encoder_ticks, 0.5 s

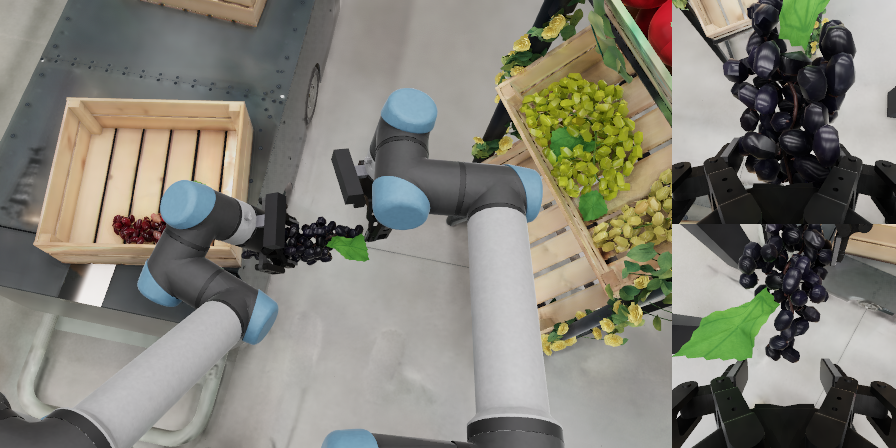R joints -174 -71 84 -91 -81 -110, 547 -19 831, -22 14 -96, 89 44 -14, 65. L joints -199 -83 126 -154 -113 57, 498 114 758, 17 -48 -86, -98 -19 -9, 70. Camera 168 -42 1788, 35 7 -93, 20 -98 0
70,1244,3006,1008,1128,794,65,-220,1107,3478,301,762,2697,70

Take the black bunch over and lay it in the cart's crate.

71,1244,3006,1007,1128,794,65,-114,1225,3315,399,785,2805,30
